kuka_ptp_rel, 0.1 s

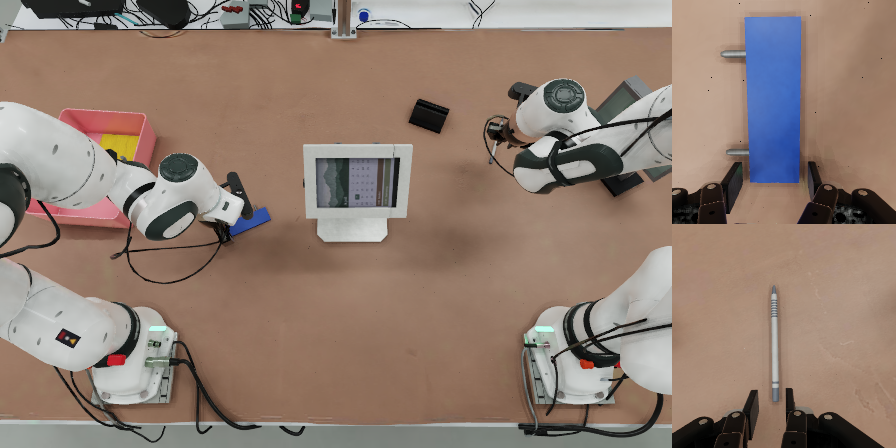R joints 62 8 -49 -149 -22 170 56, 496 -424 100, 31 -12 -94, -35 -94 0, 27. L joints -27 5 -7 -166 11 171 21, 275 332 11, 0 0 -100, -90 -43 0, 58. Camera -96 30 1036, 36 0 -93, 0 -100 0

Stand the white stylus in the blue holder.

R: PTP_REL {A1 -0.10, A2 0.08, A3 0.12, A4 0.04, A5 0.19, A6 0.06, A7 -0.13}
R: GRIP(26.9)
L: GRIP(58.0)
